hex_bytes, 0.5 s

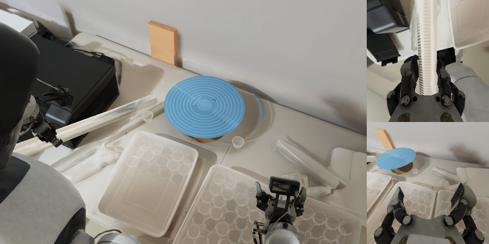R 270 890 432, 18 24 95, 98 0 -18, 120. L -384 845 561, 14 98 13, 75 -2 -66, 40. Camera 1108, 0 81 59, 100 0 0

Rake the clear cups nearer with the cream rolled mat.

8008008008008008000008737E884B83083B807FFF
